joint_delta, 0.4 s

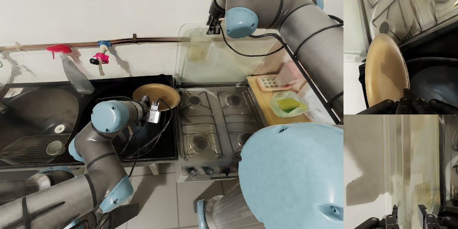R joints 87 -79 80 -125 -88 -92, 712 -207 403, 55 0 -83, -83 0 -55, 35. L joints 32 -106 138 -152 -68 -125, 422 69 199, 56 -20 -81, -77 23 -59, 3. Camera 77 -2 745, 50 -5 -86, -5 -100 3

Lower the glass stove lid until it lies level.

R494390658449504496499 L699378541588442562497
